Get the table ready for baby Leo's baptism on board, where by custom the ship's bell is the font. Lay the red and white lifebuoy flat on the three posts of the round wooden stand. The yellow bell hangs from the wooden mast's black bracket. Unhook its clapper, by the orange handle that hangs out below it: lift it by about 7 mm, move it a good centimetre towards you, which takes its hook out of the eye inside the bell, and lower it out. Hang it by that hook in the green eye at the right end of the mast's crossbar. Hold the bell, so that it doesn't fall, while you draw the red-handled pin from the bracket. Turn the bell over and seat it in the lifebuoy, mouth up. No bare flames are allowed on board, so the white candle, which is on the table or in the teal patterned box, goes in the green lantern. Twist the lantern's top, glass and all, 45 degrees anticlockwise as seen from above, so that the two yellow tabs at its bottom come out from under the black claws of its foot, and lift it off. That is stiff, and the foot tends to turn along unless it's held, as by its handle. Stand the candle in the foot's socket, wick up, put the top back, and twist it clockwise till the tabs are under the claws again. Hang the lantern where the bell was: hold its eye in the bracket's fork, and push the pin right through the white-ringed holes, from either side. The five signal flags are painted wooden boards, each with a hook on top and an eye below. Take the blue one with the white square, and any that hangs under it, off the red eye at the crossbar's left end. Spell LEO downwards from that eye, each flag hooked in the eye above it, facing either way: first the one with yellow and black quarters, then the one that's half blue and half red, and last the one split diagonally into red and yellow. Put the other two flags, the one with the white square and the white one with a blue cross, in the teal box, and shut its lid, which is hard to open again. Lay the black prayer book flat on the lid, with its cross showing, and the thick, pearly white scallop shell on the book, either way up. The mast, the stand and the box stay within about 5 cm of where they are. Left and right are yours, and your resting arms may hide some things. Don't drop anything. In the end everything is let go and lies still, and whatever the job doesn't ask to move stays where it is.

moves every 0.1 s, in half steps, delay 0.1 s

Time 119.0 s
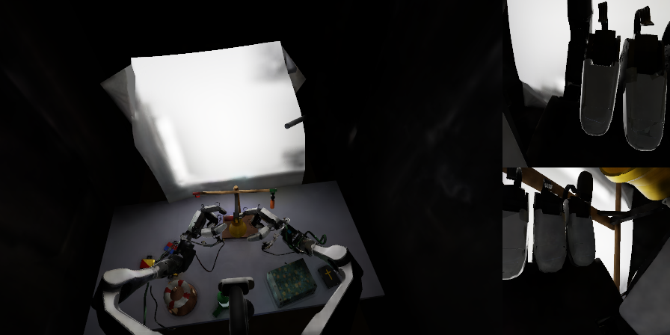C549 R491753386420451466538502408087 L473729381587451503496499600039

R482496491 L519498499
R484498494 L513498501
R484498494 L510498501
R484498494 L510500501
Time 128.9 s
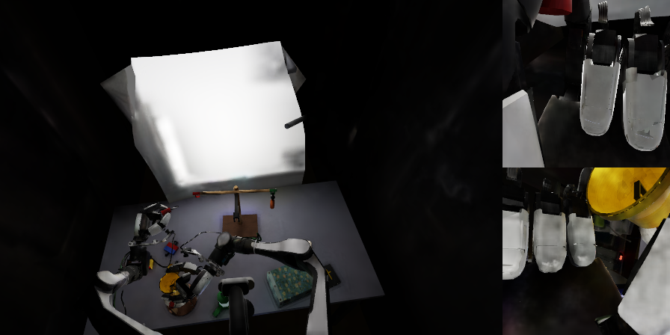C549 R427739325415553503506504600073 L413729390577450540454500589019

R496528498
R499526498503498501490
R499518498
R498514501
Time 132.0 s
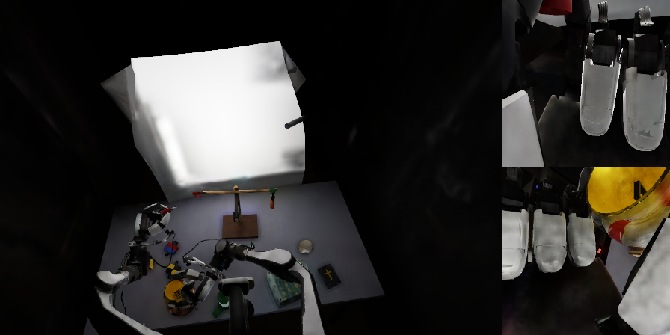C549 R426760325414550499497498600073 L413729390577450540454500589019

R499518498
R499512498500500500526
R498506497500500500526
R501502497500500500517
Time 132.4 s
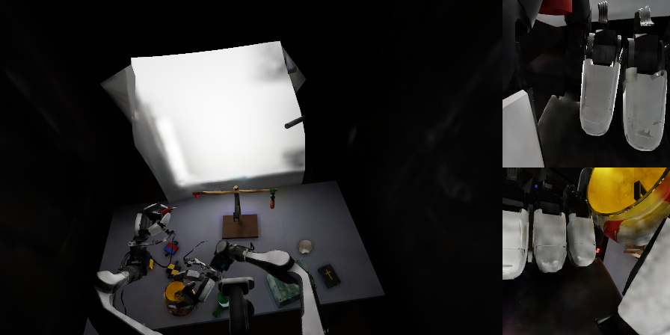C549 R426762325413550499497498600077 L413729390577450540454500589019

R501506497501500497511
R502506499501500497507
R502506499501500497506
R502504499501500497505
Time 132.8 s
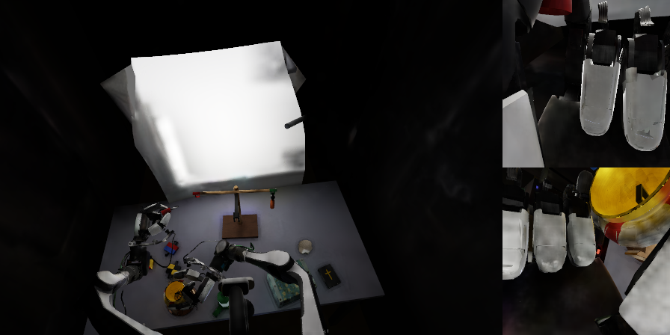C549 R425762325413549499498499600086 L413729390577450540454500589019

hold
hold
hold
hold
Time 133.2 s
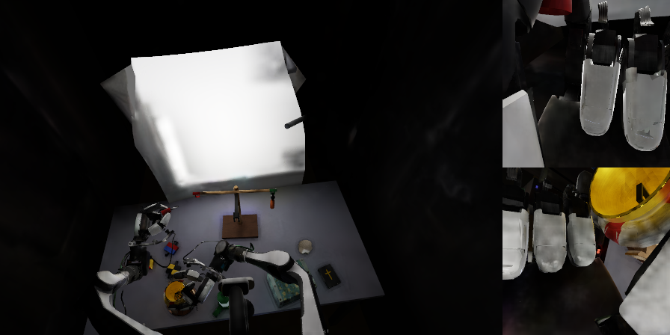C549 R425762325414550498497499600087 L413729390577450540454500589019

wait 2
R498472501
R499444503
R501442504497502502500
R507458510494504502500
R515484512484510494500
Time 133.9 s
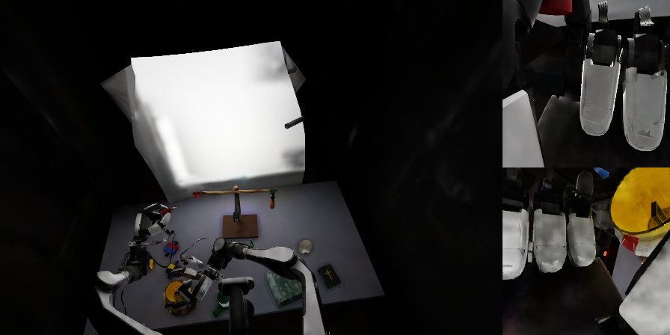C549 R424754324414550498497500600087 L413729390577450540454500589019

R523498513473516489500
R526498517468518488500
R528502517468518485500
R529502519468520485496
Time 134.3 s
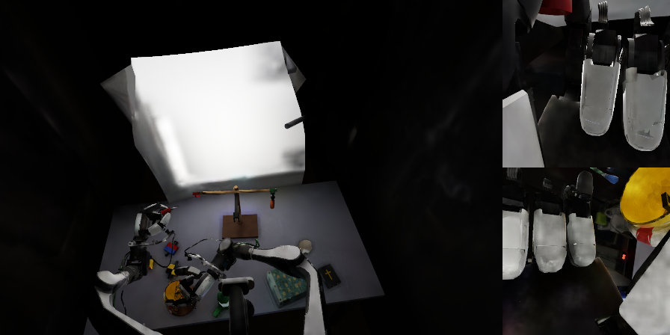C549 R427752327417556496508518598087 L413729390577450540454500589019

R529500519467520486500
R531502518467520486500
R531502518467520486500
R530502516468518485500
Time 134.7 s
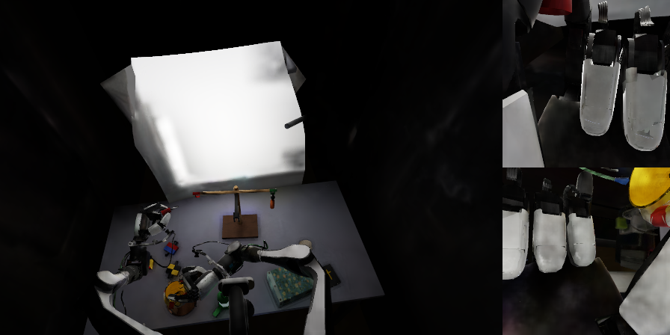C549 R432752330422563493523539589087 L413729390577450540454500589019

R531502518468518485500
R531502518467520486495
R532504515467520486495
R532506515468518485494
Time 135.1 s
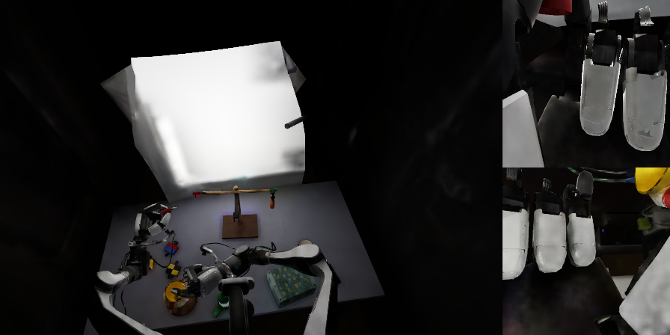C549 R436751332427567488536553577087 L413729390577450540454500589019

R532504515468518485500
R533504517468520485495
R533506514468520485500
R534506511467518483500
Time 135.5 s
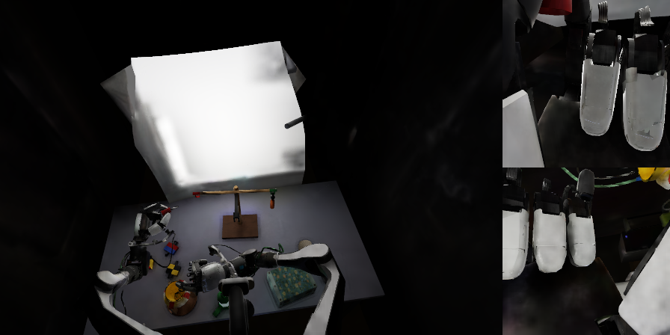C549 R440752335431570481550565558081 L413729390577450540454500589019

R534506511466518484500
R534506511468520485495
R535508510468518485495
R537508509467518483494
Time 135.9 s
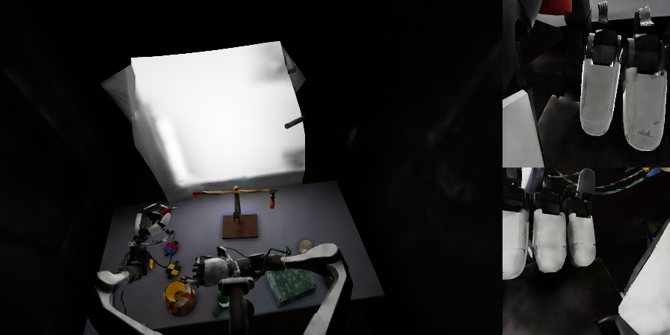C549 R446753337436571471564570532077 L413729390577450540454500589019

R537508509467518483500
R538508506467518483500
R538508506467518483500
R539510505467518483500
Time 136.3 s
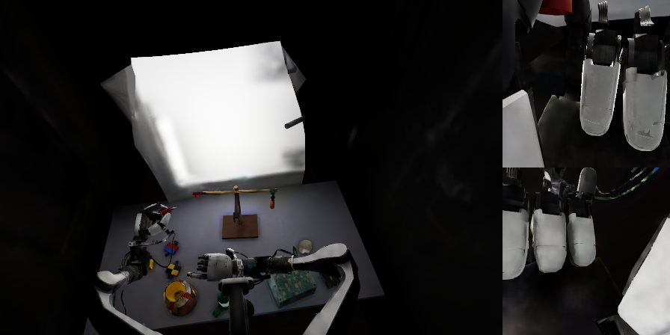C549 R452754338440570462573568508073 L413729390577450540454500589019

R539510505468518485500
R539512501467518483500
R540514499467516483500
R539514498467516483500
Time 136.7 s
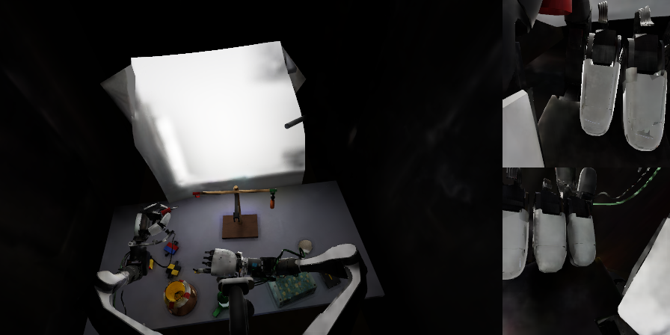C549 R459756338442566453579559484073 L413729390577450540454500589019

R539514498467516483500
R539518493466516484500
R537518490467516483500
R536522486467514483500
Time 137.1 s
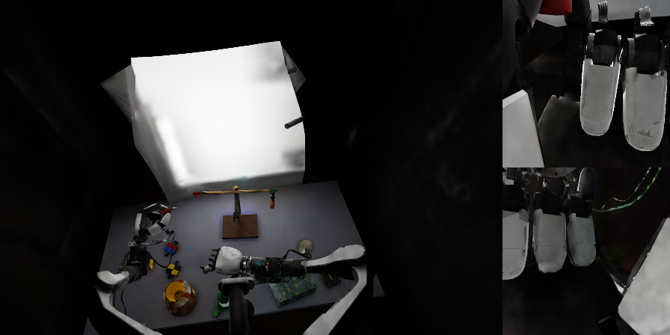C549 R465759337443560444582544463073 L413729390577450540454500589019

R535524484466514484500
R533530481466514484500
R530530480466512484500
R519520485478506488500
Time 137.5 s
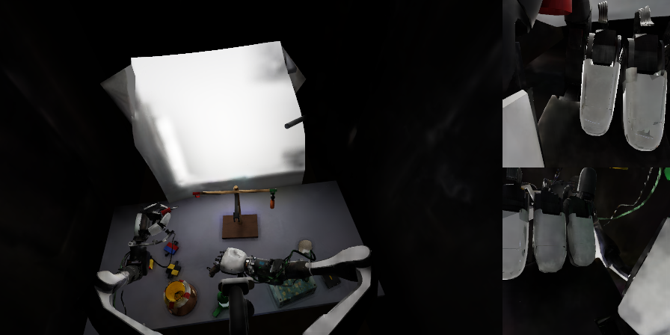C549 R470762334442552437581528449073 L413729390577450540454500589019

R514518488484506491500
R511518488483506492500
R512518485481506493500
R511516488484506494500
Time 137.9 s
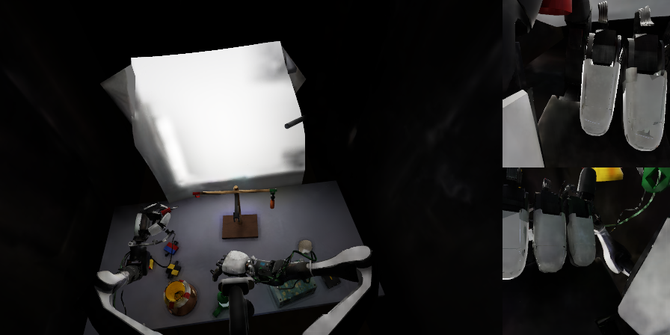C549 R473766331443546432580514442073 L413729390577450540454500589019

R507512493489504495500
R506512494492502496500
R506512494489502495500
R506514491487504494500
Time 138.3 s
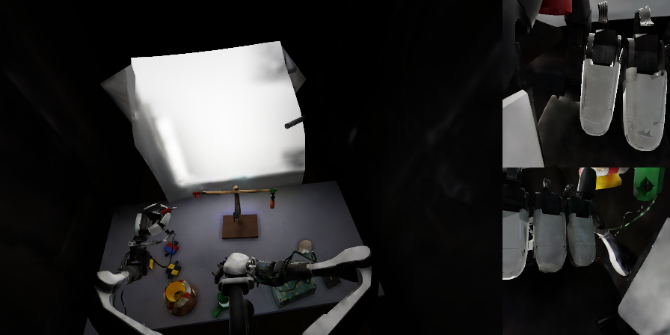C549 R475768329442542430579507439073 L413729390577450540454500589019

R507514493489504495500
R504510495495502496500
R503506498
hold
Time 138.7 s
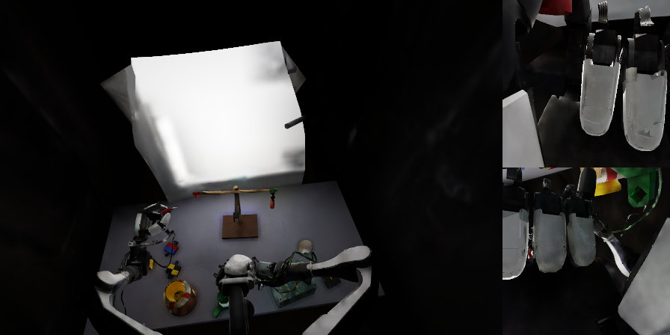C549 R476770328442539429578500437073 L413729390577450540454500589019

hold
hold
R496508498
R493516493
R485524481498502501500
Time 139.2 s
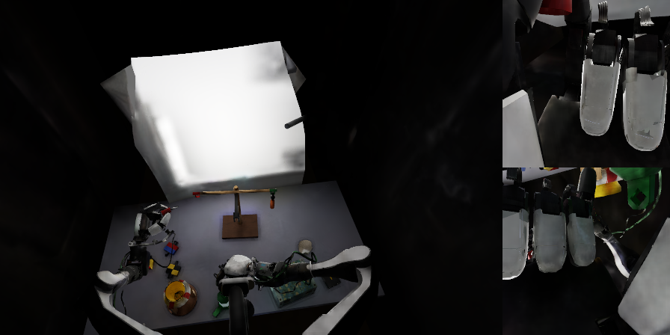C549 R476770328442540429578500437073 L413729390577450540454500589019

R482530476
R481528474
R483524478
R488512486500500500460
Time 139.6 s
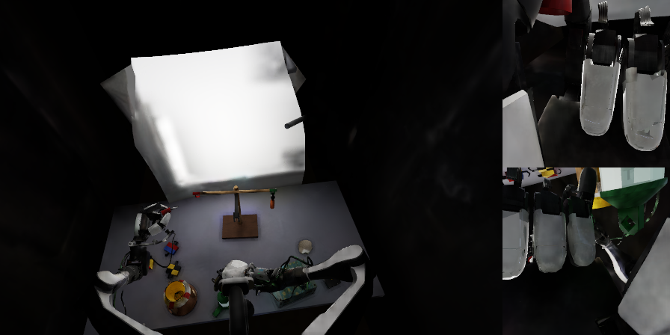C549 R473776324442540429577500436073 L413729390577450540454500589019

R494504492500500500460
R498500497498500501467
R500500500500500500485
R500500500500500500487
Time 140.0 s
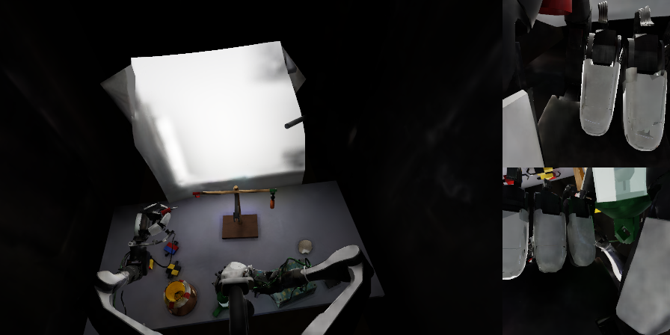C549 R472777323442540429577500436045 L413729390577450540454500589019

R500500500500500500487
R500500500500500500487
R500490500
R497478499
R500468500
R497454499
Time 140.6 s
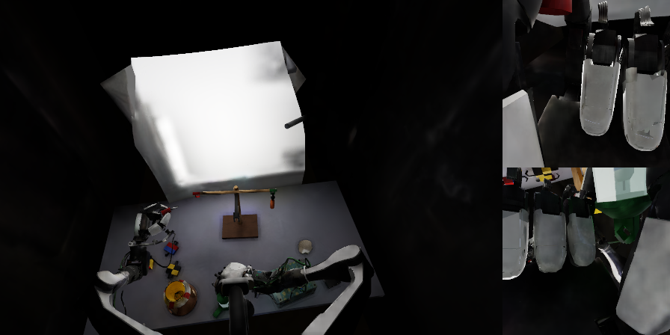C549 R472777323443540429577499437045 L413729390577450540454500589019

R496464505
R496480505
R499492503
R498494501
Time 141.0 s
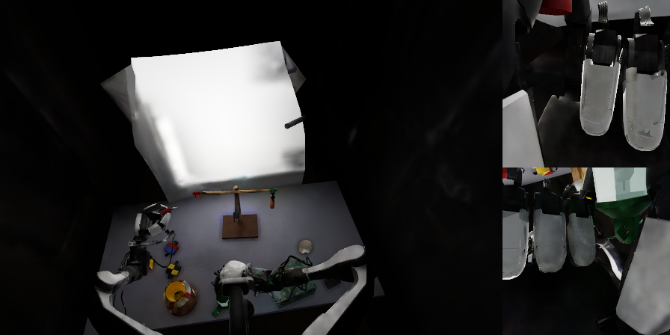C549 R472772322443540429578499437045 L413729390577450540454500589019

R497494502
R497494502
R497494502
R498496501
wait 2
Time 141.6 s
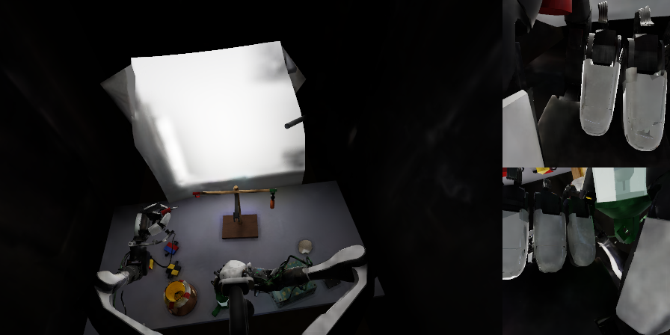C549 R472771323442540429577499437045 L413729390577450540454500589019

hold
R500494529502510503490 L528502498500508500490
R499490556502518503490 L555504497500516500490
R499484575504526502490 L575502493499520498490
R501482581504528502490 L581502492499520496490
R502480578505528504490 L578500491499520496490
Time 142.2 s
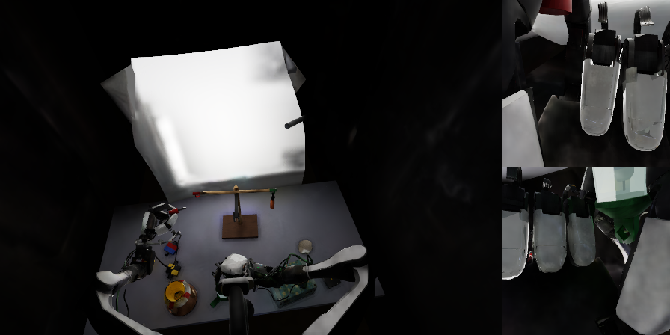C549 R471769331434539436569501428045 L423729389580450532463500593019

R505482576504526502490 L579500488501520497490
R507484575501528502490 L578500487501520497490
R509484571503526501490 L578498487501520497490
R515486569503526501490 L577498485501520497490
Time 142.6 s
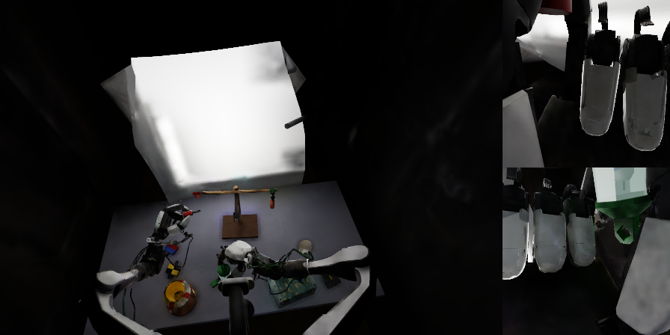C549 R472766346422540451555503416045 L437729387584449521476500597019

R521490568500526500490 L578498484499520498490
R523492567499526498490 L577498482499520498490
R529496565499528496490 L579498481499520498490
R535494568499530496490 L578498480499518498490
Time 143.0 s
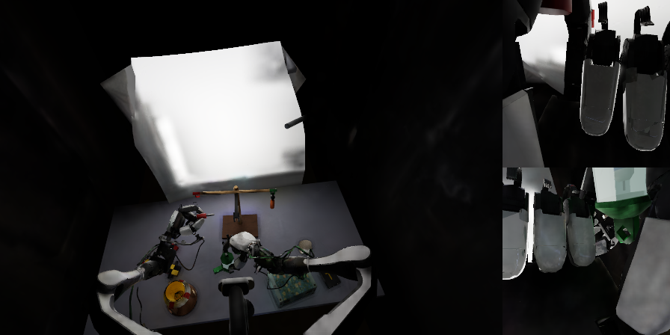C549 R476764357416540464540502408045 L451729384586449510488500599019

R534496559498526497490 L572498481499516498490
R534488562499526498490 L558498486501512497490
R536480565499528498490 L545498492501508497490
R530478559500524500490 L534500497
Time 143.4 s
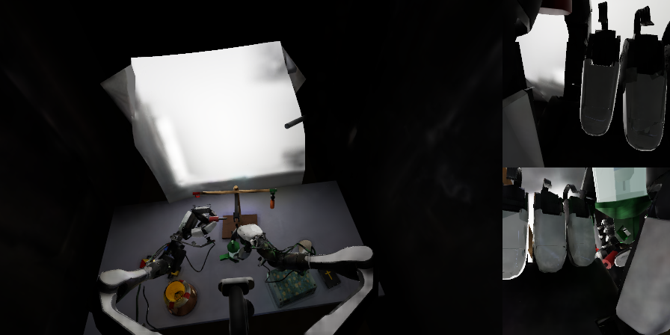C549 R482763368411541479522499402045 L463729381586449502498500600019

R520470552503520501490 L521500498
R511466541503514501490 L511500498
R503464534502512503490
R502468528502510503490
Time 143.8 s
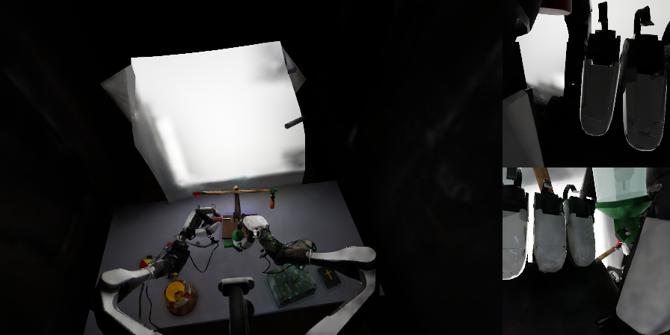C549 R485758377409541492509499400045 L466729380586449501499500600019

R503476522502506503490
R501484516501504502490
R499486510
R499484506
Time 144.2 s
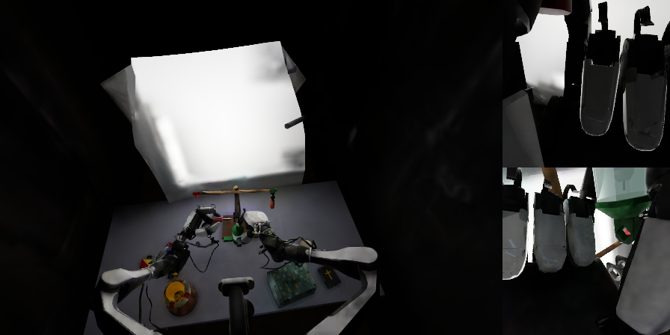C549 R486754380408540496505500400045 L467729380586449501499500600019

R496480505
R497482507503500501490
R497482507
R498486504
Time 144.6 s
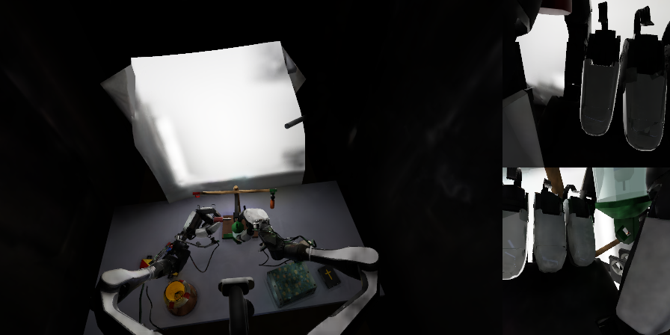C549 R486751382408540497504500400045 L467729380586449501499500600019

R499492503
R501496502
hold
hold
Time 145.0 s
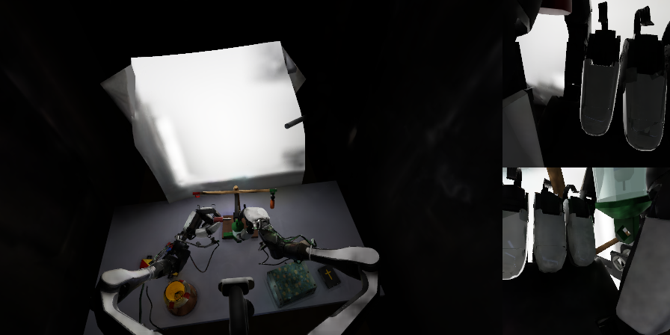C549 R486750382408540498503501400045 L467729380586449501499500600019

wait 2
R498494501
R498488501
R498486501
R497486499
R499486498
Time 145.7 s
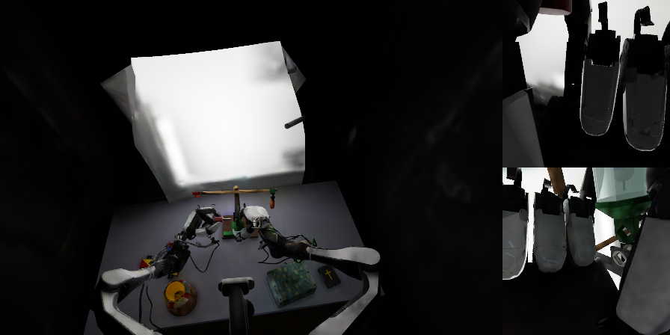C549 R486748383409540498503501400045 L467729380586449501499500600019

R500488500
R500488500
R500486500
R498490501
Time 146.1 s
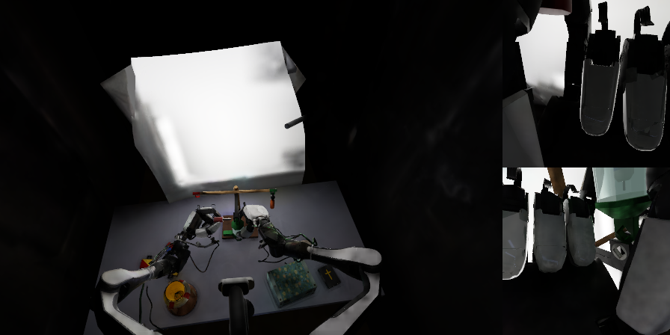C549 R486746383409540498503501400045 L467729380586449501499500600019

R498488501
R500488500
R500488500
R500488500
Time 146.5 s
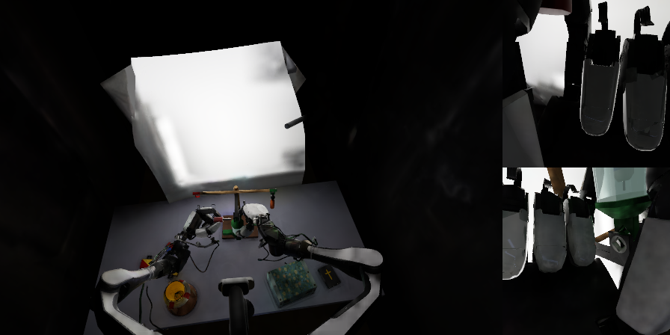C549 R486744383409540497503501400045 L467729380586449501499500600019

R500486500
R500490500
R500494500
hold
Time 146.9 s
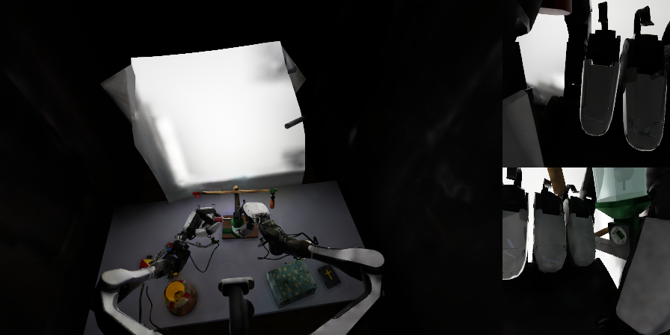C549 R486742383408540498503501400045 L467729380586449501499500600019

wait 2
L504498502
L509498503501502502490
L514498503
L513500501
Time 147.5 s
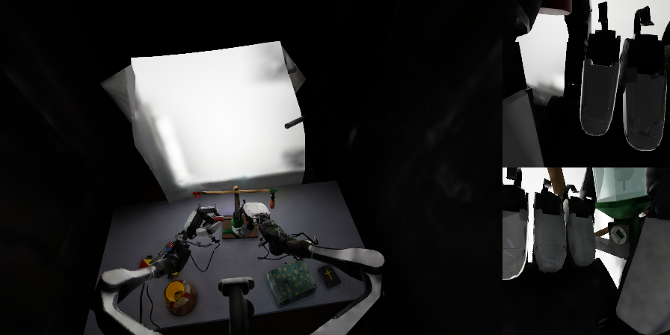C549 R486742383408540497503501400045 L468729381586449501499500600019

L513500501
L514500500
L514498500
L516498499
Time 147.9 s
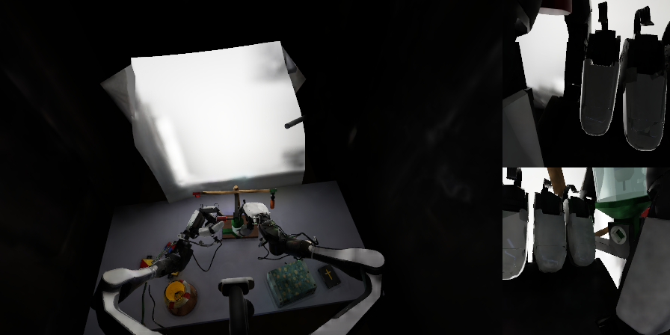C549 R486742383408540497503501400045 L470729381586450500500500600019

L516500499
L516500499
L518500498
L516500499
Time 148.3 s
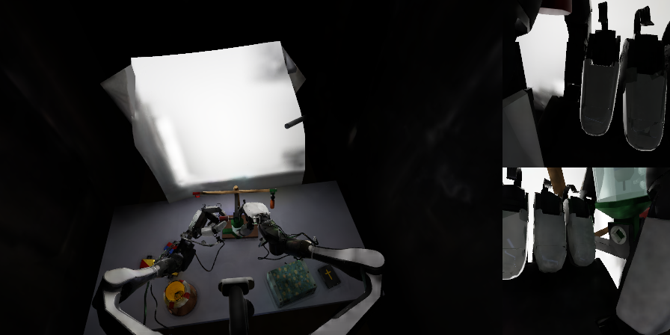C549 R486742383408540497503501400045 L473729381586450500500500600019

L516500499
L519498499
L516498499
L513500498
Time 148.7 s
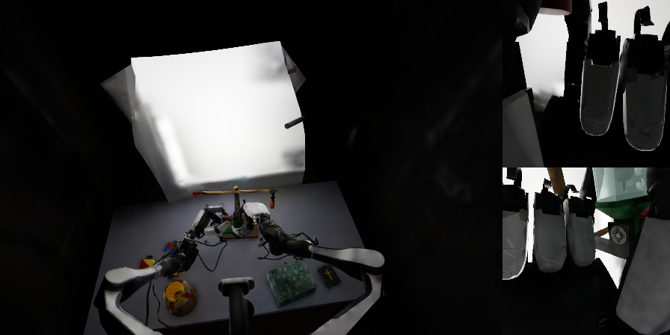C549 R486742383408540497503501400045 L475729381586450500500500600019

L512500499
L513500498
L513500498
L509500499
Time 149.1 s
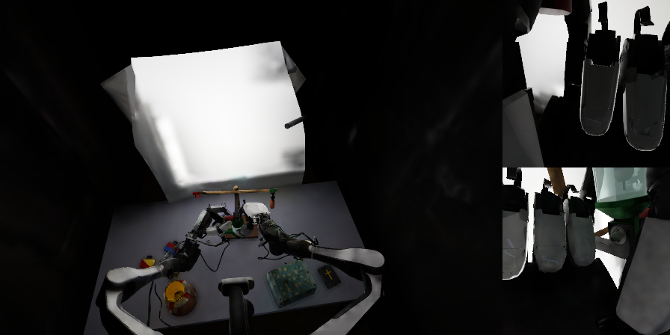C549 R486742383408540497503501400045 L477729381586450500500500600019

L506500498
L506498498
L506498498
L506498498
L504498499
L500500500
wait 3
R499500498499498498530 L500500500500500500531
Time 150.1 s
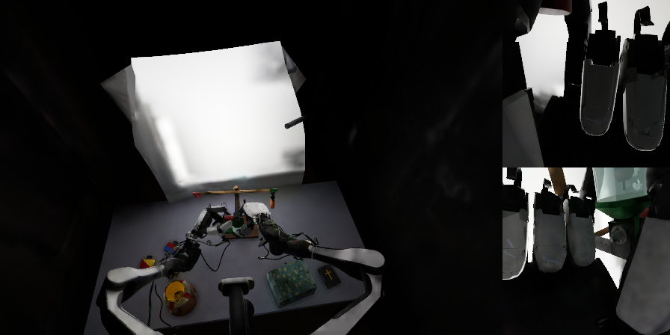C549 R486742383408540498503501400045 L477729382586449500499500600019

R499500498499498498530 L500500500500500500531
R497498499500500500521 L500500500500500500523
R500502500500500500512 L496502501499498503514
R502504499500500500508 L494502502499498503509
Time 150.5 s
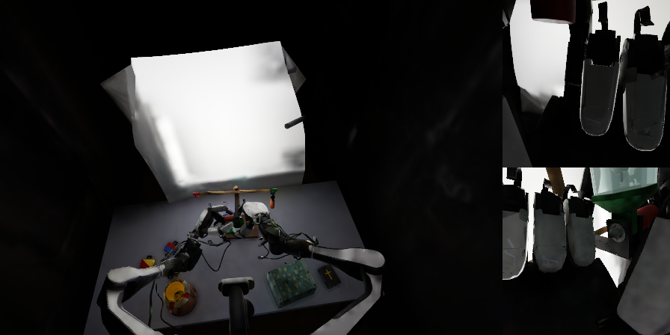C549 R485741383408540497504501400059 L479728381586449500500499600035

R503504501499500498506 L496502501500498500507
R500502500501500497506 L494500502500498500506
R500500500500500500505 L497500502500500500505
R500500500500500500505 L498500501500500500505
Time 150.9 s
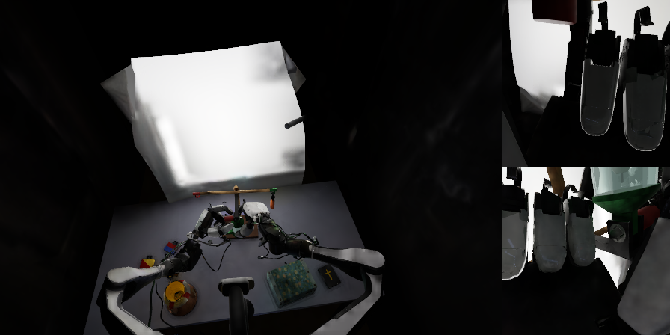C549 R486741383409540497504501400062 L478728381586449500500500600038

R517494501 L481502501
R532486501 L464502500
R544482502 L454504499
R549478506 L452502501
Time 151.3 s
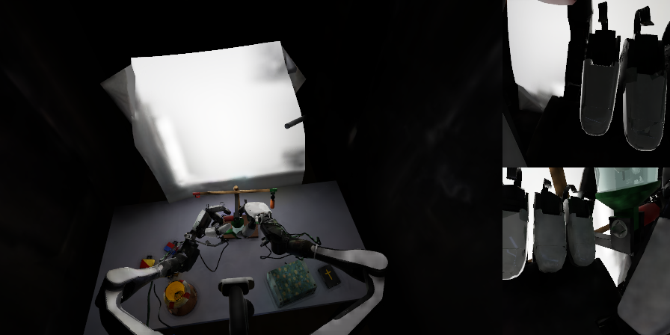C549 R488741382409541496505501400062 L475728381585448500500500600039

R541474504506500501500 L454498499502498506500
R529468504508498502500 L454494499503496508500
R516454499514494503505 L440482499505492511500
R505440497519492504505 L427474498506490513500
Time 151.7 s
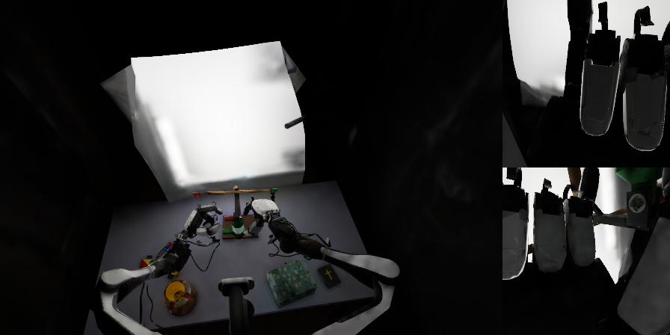C549 R495736383409541497506505400063 L467728381587451501498499600039

R501440494521490503500 L427472498506490513500
R491446489521488503505 L424470498507490514500
R482448488521488503505 L426468497507488517500
R477448484521486503500 L425466495507488517500
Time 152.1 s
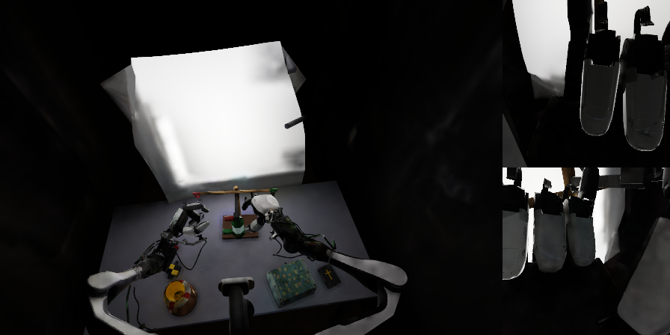C549 R494725382408540496513519403063 L454723381591458505492495600039

R462458479520482501505 L422462494507488517500
R451470477517480501505 L422462494508488519500
R445478474515478497500 L426462494508488519500
R435490471512476497505 L428458493506486520500
